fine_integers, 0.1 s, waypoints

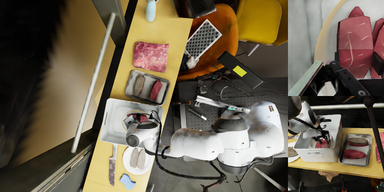R 654 -10 61, -4 -20 -98, 19 96 -20, 56. Camera 603 -141 1175, 0 -3 -100, -100 2 0
65355,-1030,6107,-2986,-30862,3109,5600

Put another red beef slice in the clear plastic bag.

65890,-1462,5615,-3053,-30842,3253,3538
